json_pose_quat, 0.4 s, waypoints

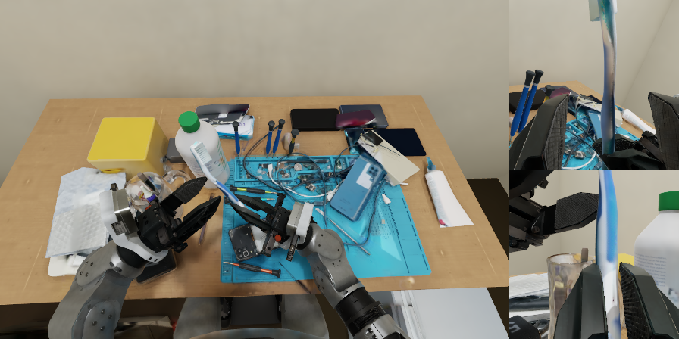R 211 19 163, 40 86 33, 91 -42 -1, 9. L 212 62 218, 59 -78 22, -79 -49 37, 45. Camera 100 1 501, 46 -3 -89, -3 -100 2
{"right": {"position": [0.211, 0.019, 0.163], "rotation": [0.443, -0.488, -0.310, -0.685], "gripper": 0.009}, "left": {"position": [0.212, 0.062, 0.218], "rotation": [0.476, 0.603, -0.166, 0.619], "gripper": 0.045}}

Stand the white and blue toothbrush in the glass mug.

{"right": {"rotation": [0.442, -0.489, -0.309, -0.686], "gripper": 0.000}, "left": {"position": [0.224, 0.051, 0.230], "rotation": [0.474, 0.605, -0.166, 0.617], "gripper": 0.000}}
